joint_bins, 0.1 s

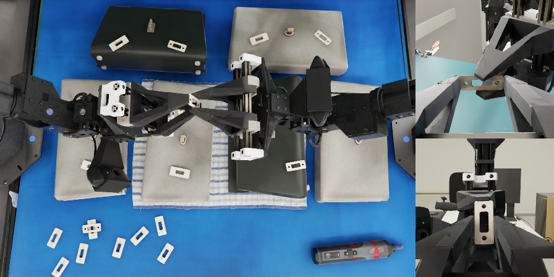R joints 0 10 39 0 -71 0, -1 31 284, -1 93 37, 100 1 0, 15. L joints -2 0 56 -1 -78 91, -6 46 281, 0 -93 37, 1 -37 -93, 36. Camera -159 12 778, 21 1 -98, 1 -100 -1

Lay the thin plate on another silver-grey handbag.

128 128 128 128 128 128 16 128 128 128 128 128 128 119
